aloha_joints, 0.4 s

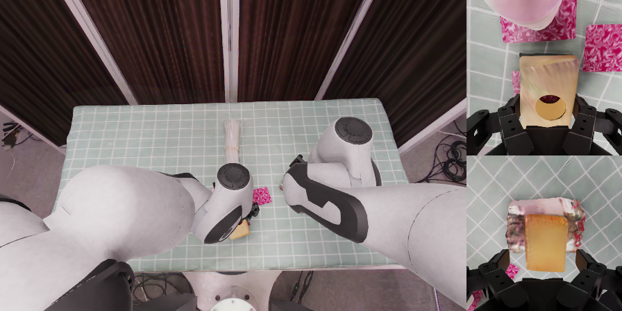R joints 9 3 -3 -147 0 150 -2, 449 -197 117, 0 0 -100, -60 -80 0, 85. L joints -5 17 -26 -150 7 160 -100, 338 12 29, -11 -4 -99, 33 -94 0, 60. Camera 186 12 886, 40 3 -92, 7 -100 0
[-0.083, 0.295, -0.449, -2.609, 0.114, 2.796, -1.752, 0.71, 0.158, 0.058, -0.047, -2.562, 0.007, 2.619, -0.032, 1.00]

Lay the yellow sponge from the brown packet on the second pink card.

[-0.031, 0.211, -0.515, -2.625, 0.038, 2.734, -1.700, 0.99, 0.164, 0.181, -0.045, -2.582, 0.026, 2.763, -0.012, 1.00]
